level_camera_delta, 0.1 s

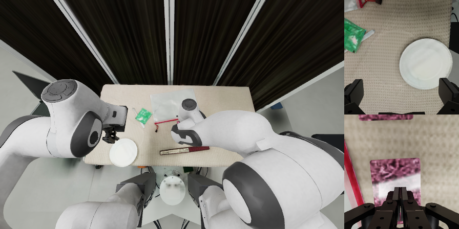R 81 843 245, 1 100 0, -2 0 -100, 1. L -243 559 143, -1 100 0, -2 0 -100, 85. Camera 866, 0 93 36, 100 0 0

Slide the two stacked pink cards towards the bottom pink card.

R524512491500498501499
